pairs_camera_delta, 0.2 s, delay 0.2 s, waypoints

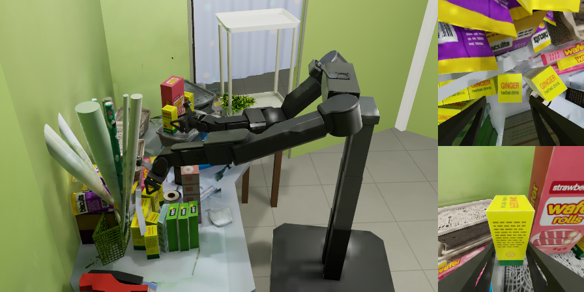R -204 -116 2028, -88 -9 46, 44 -51 74, 47. L -270 164 1761, -39 72 57, 22 -53 82, 70. Camera 1254, 0 -83 -56

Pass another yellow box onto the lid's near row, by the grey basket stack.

R: position x=-2 y=-3 z=+0 rotation rx=+0.3 ry=-0.3 rz=+0.0 grip=-8 | L: position x=+4 y=+6 z=+6 rotation rx=+0.6 ry=+0.2 rz=-0.8
